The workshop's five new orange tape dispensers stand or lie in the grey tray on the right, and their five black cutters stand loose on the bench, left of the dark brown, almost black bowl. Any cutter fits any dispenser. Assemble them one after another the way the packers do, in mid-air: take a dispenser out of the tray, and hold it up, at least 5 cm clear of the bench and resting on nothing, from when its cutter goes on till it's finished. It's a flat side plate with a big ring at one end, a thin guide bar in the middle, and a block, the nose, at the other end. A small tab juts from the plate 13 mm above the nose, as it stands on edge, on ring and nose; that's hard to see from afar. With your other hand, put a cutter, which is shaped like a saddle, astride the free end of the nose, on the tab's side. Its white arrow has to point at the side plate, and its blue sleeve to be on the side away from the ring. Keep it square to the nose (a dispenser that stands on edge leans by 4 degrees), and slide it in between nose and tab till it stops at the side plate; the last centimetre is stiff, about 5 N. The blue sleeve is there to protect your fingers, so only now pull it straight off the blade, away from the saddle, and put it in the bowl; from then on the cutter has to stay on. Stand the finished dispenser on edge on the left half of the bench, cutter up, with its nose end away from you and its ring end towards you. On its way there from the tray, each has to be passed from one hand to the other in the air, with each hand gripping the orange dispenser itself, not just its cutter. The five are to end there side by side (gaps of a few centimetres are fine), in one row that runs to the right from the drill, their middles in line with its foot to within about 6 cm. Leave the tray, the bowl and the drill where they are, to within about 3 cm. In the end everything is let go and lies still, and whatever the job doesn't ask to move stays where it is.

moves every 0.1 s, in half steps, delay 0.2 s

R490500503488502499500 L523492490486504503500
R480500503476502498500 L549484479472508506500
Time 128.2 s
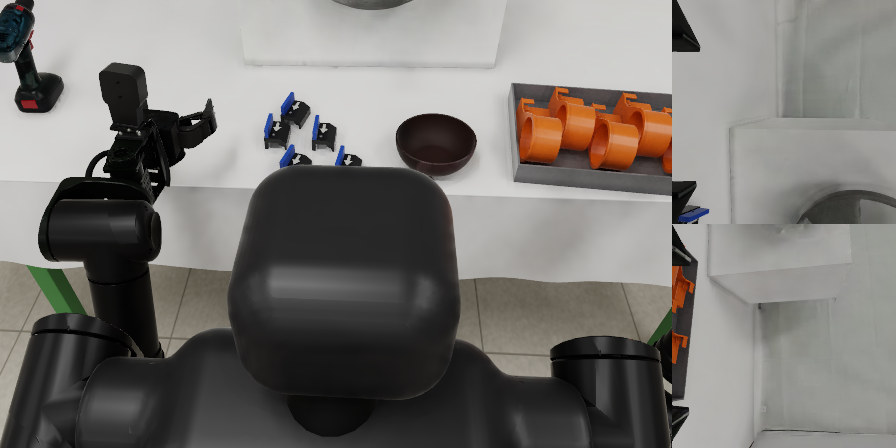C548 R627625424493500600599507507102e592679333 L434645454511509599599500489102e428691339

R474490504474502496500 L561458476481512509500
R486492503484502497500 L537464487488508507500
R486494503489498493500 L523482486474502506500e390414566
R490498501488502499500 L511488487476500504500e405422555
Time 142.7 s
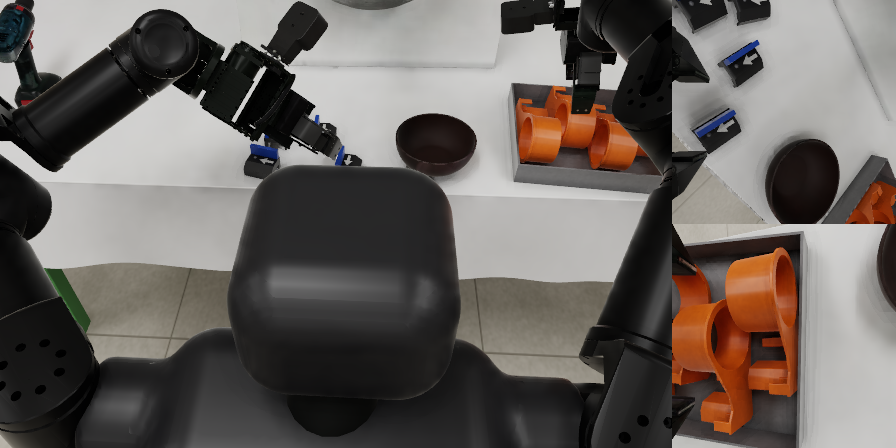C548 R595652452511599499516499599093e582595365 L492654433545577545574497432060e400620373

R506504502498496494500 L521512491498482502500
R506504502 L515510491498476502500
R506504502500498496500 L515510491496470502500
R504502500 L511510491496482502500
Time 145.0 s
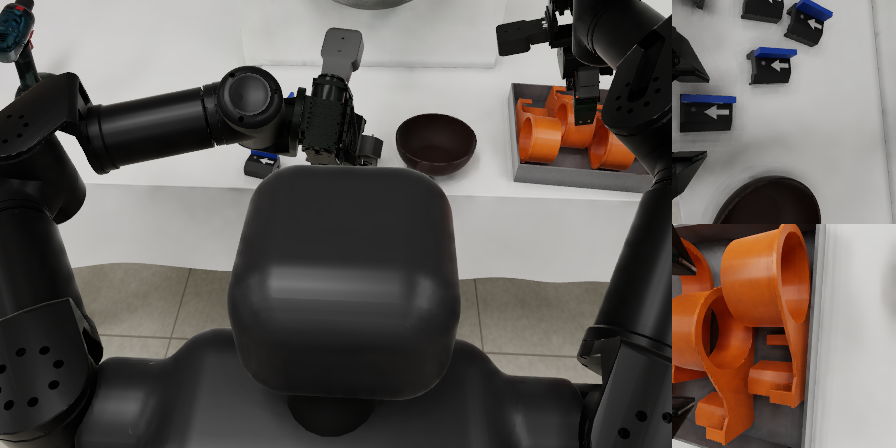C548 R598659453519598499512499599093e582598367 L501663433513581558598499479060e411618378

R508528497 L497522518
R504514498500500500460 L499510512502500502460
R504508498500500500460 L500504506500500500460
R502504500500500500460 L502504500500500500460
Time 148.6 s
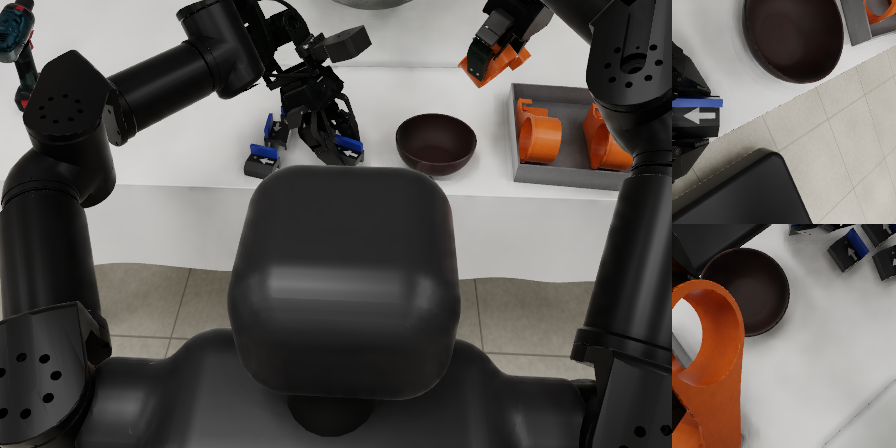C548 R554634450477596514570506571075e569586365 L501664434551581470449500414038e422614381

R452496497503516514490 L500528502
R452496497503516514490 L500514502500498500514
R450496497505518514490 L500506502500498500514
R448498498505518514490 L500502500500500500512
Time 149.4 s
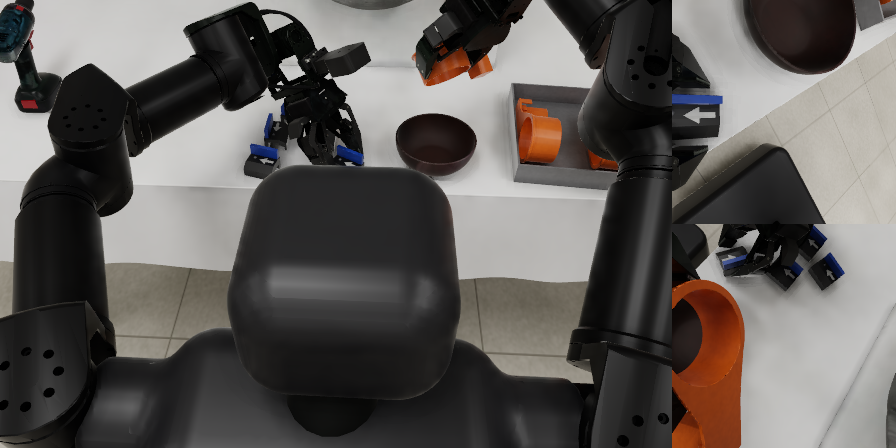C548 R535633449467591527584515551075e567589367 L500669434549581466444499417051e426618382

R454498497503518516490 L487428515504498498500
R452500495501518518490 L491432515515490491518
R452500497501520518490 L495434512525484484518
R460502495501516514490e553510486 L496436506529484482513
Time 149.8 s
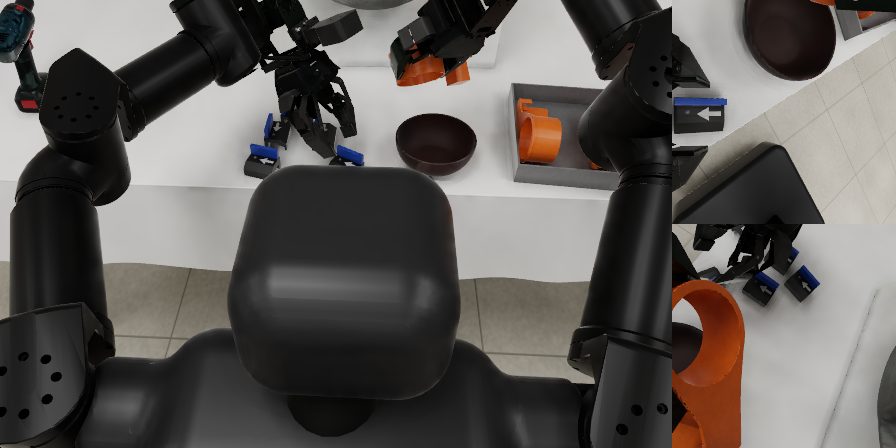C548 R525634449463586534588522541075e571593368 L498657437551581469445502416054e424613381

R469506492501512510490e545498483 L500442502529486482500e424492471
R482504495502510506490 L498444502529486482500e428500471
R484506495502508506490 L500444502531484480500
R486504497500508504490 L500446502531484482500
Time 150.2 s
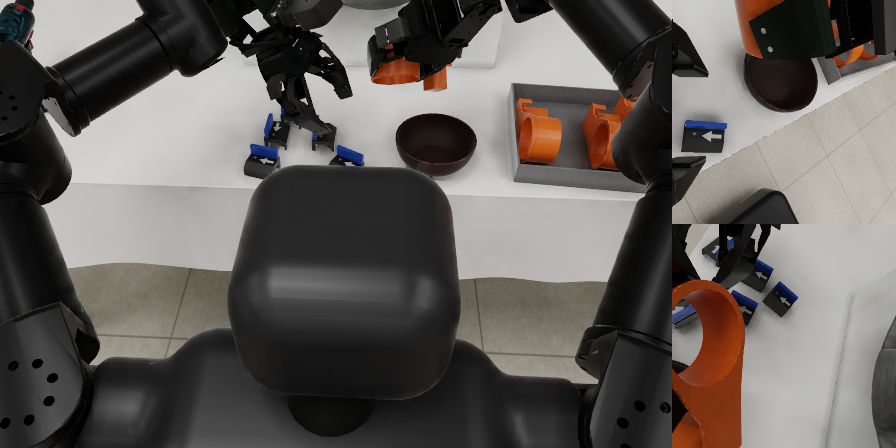C548 R517633449459582540590530531075e579596367 L497645440563577493458527413069e409608375

R488502495500506504490 L500442502531484482500
R488500497 L498448502527486484500
R492500499500504504490 L498458500523488486500
R492498499 L500466502519490489500
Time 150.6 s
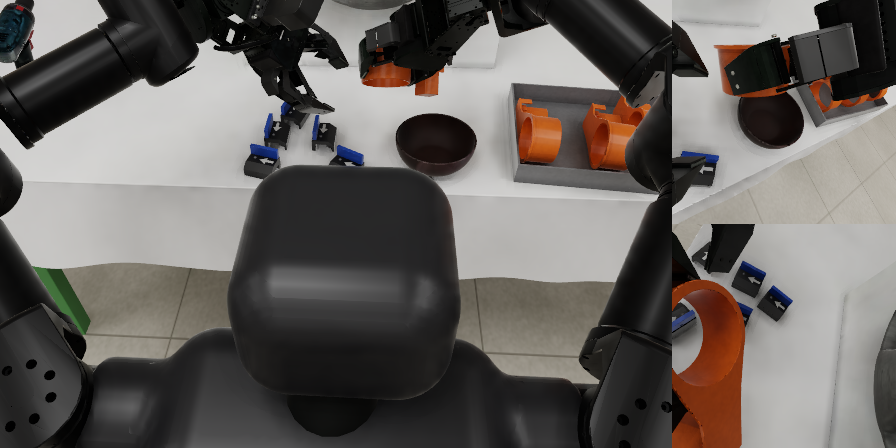C548 R514634448459580543591532527075e582598366 L497634441573567517474550417069e397608369

R496500496 L498480500510494495500
R496498498500502502490 L498482502508496495500
L500480504512494493500
R498500498 L498482502512494495500
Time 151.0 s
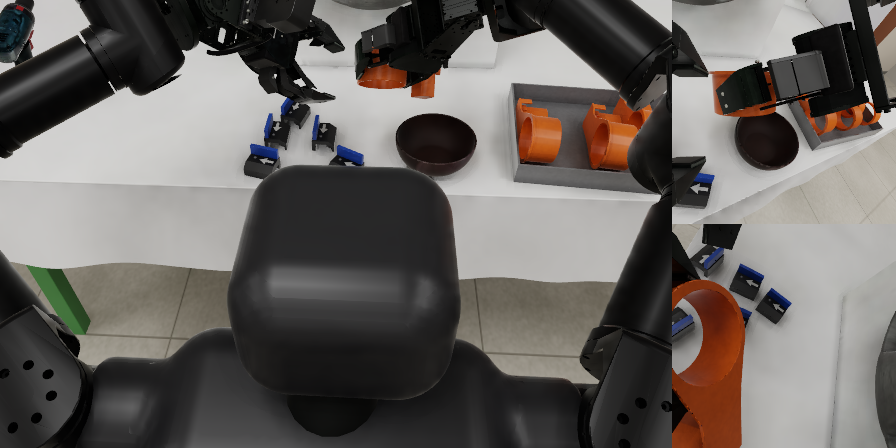C548 R512634448458580544591533526075e583598366 L497628441575559529483560422069e392608366

R498498500500502502490 L500486500508496495500
R496498500 L500484504508496495500e494512496
R496498498500502502490e506514502 L498484504508494495500
R496498498e506514502 L500486502508494493500
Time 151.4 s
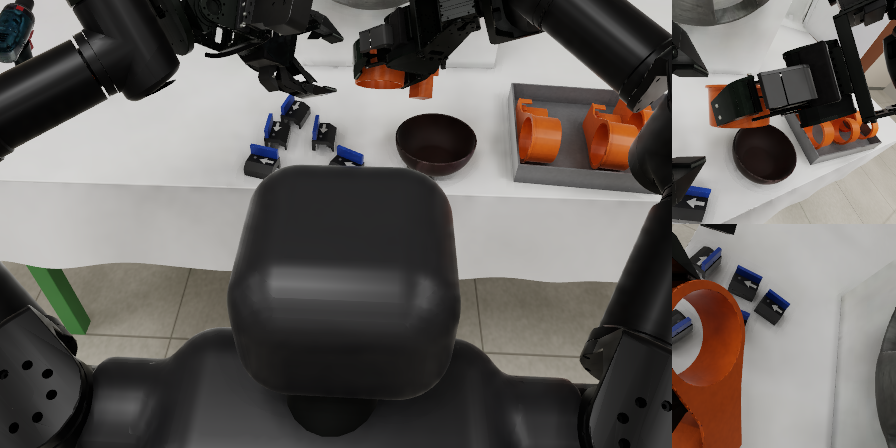C548 R511634448458579544591534525075e583599366 L497624442576554535488566426069e390608364

L500492500506498496500
hold
hold
hold
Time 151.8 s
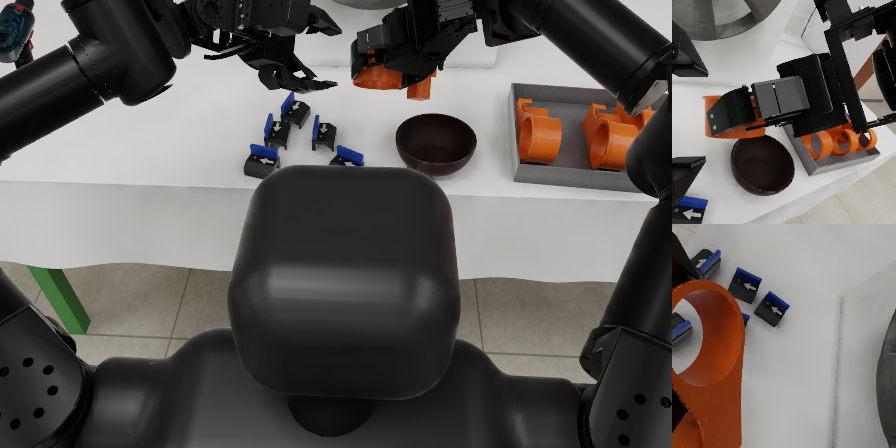C548 R510634448458579544591535524075e583600367 L497622442577550540492569429069e389610364

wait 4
L517516513
L532532524504502500500
L540540523
L538536522
L529524516
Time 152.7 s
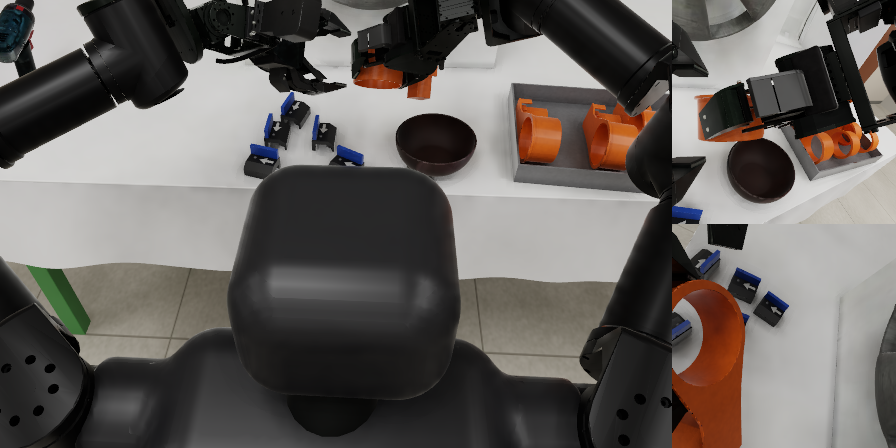C548 R511634448458579545591535524075e584600367 L501625445578549540491571430069e392611366

L521518513
L511510509498498500460
L504506504498500500460
L498504504500500500460
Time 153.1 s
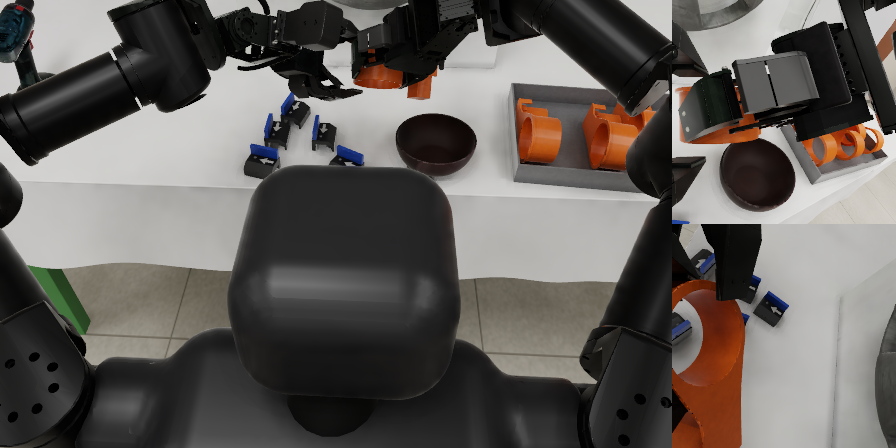C548 R511634448458579545591535524075e584600367 L507629448578549540491571430064e396612369

L498504502500500500460
L498504502498500500460
Re504510502 L498504502498498500460
R500500500500500500519e504512502 L498504502
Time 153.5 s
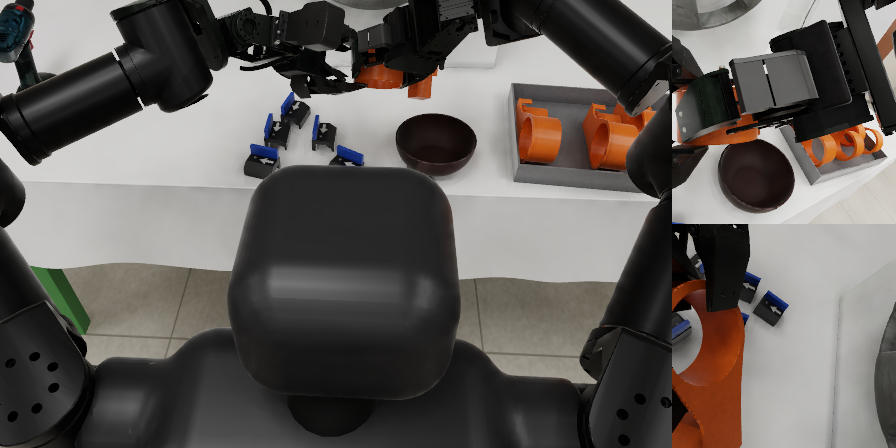C548 R511634448458579545591535524075e584600367 L507629448578548540491571430048e396613370

R500500500500500502519 L498504502
R500498498500500502516 L498502502500500500460
R500500498500500500507 L500502502500500500460
R511480487 L488504501496494496460
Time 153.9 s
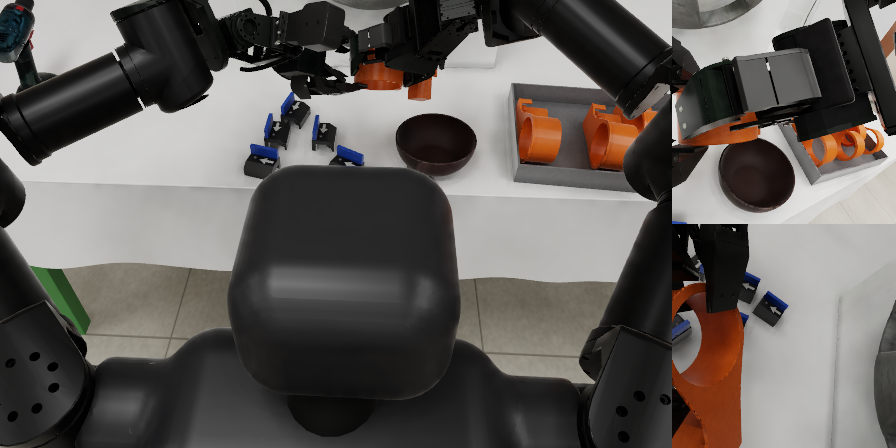C548 R511634448458579545591535524089e584601367 L507630448578549540492571430047e396613370

R520460477 L478506499493490490490
R528448472 L474506496493490486490
R526450470 L476508496493490486490
R512480471508486497460 L476508496491490489490
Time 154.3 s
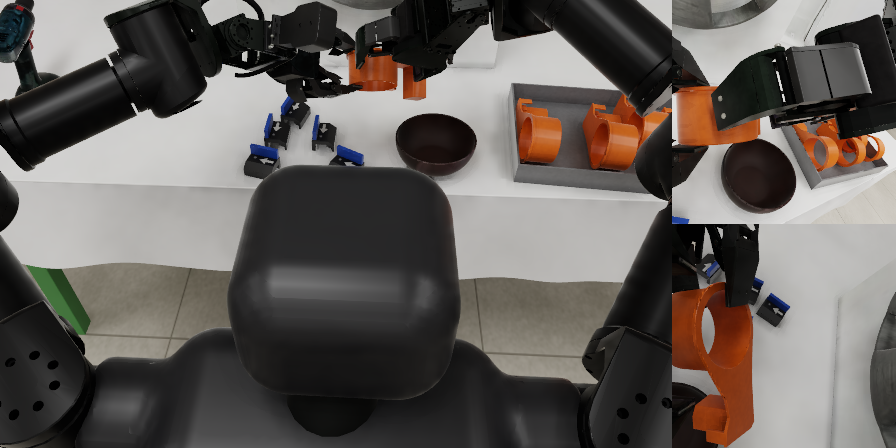C548 R514629445458579545591535524093e587600365 L504631448578546542498569428047e394614368

R498510472516474493460 L476508496491490489490
R488540471517470491465 L476506496493488486490
R482554469518470493483e524548500 L476508496493488486490
R484566473516470493495e522556502 L476508494491490487490
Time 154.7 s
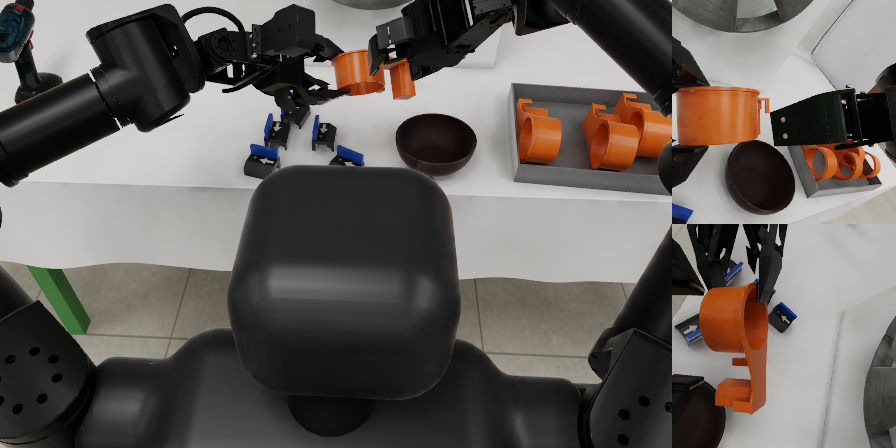C548 R515627439455577546588530537061e591600362 L499632447579541546510564424047e389617365

R484566477516470493500 L476506496491490487490
R489564481514474493500 L474506496493490488490
R491566481512476493500 L476506494493490488490e481524481
R493558486510480495500 L476508496491490487490e483524481
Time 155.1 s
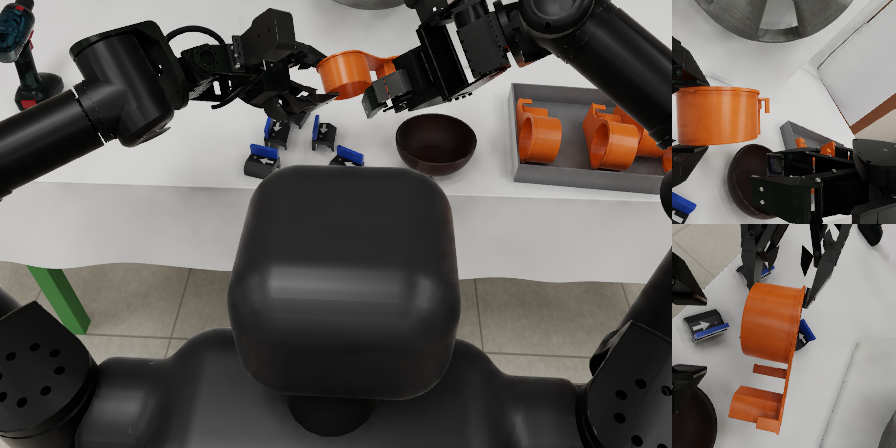C548 R512640434449574544579519558051e596610362 L494634447579536550523558422047e384620361

R493548488510484495500 L478508496491490487490
R495538490508488497500 L474506496493488486490
R493532490506488498500 L476506494493490486490
R496526494504492498500 L478506496493492488490
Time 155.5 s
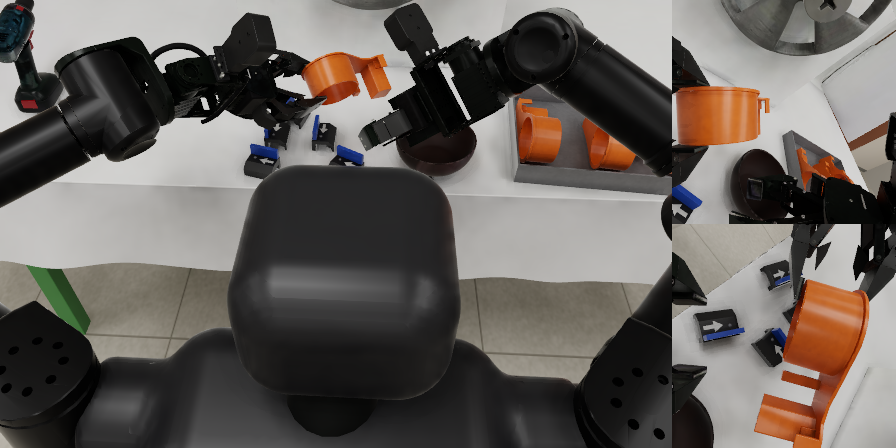C548 R511651432446572543571511570051e599617361 L488636446577532554534551421047e381623357

R496522494504494498500 L482506497493492490490
R498518496502494498500 L486502497495492490490
R498516496502494500500e502518500 L488502495495494492490
R500516496506490498500e504520498 L488502495496496494490
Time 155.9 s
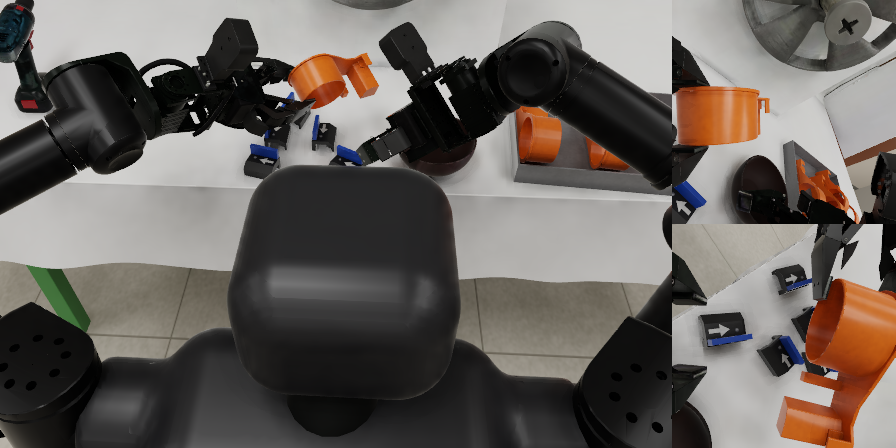C548 R510656430445572542567508574051e600620360 L484637446576529558543544422047e378625353

R498516494508484495500 L488500497496496494490
R498508498506488498500 L494500498498496494490
R500510496506490498500 L494500498498496494490
R500514496506488498500 L492502497498496494490
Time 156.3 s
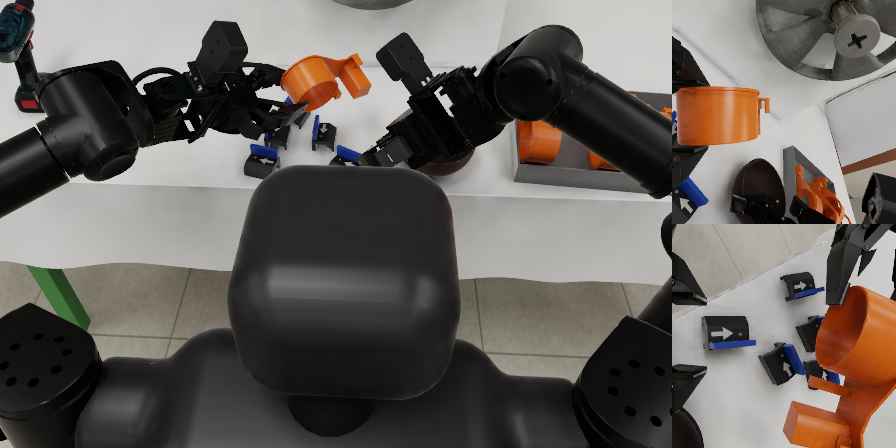C548 R509658430442571540560504580051e601623360 L481638445575527560548540422047e376626351

R500512496504492498500 L492498499
R500508498
L502496498
hold
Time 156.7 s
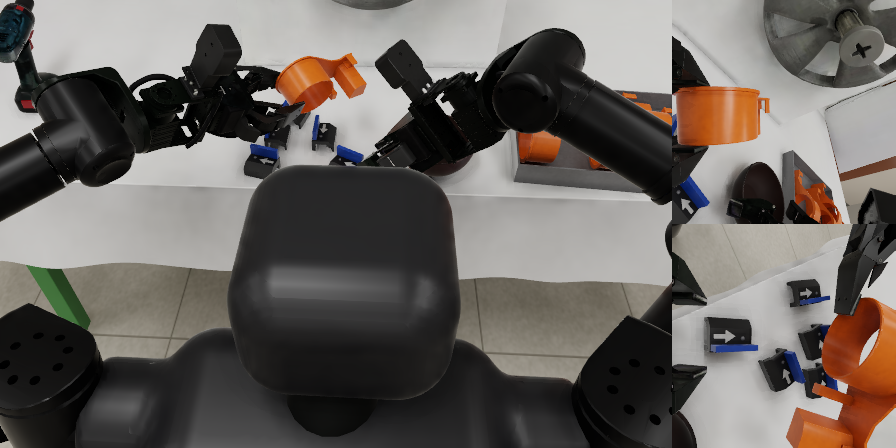C548 R509660429441570540555500583051e601623359 L480638445574526562551538423047e375626350

hold
hold
hold
hold
hold
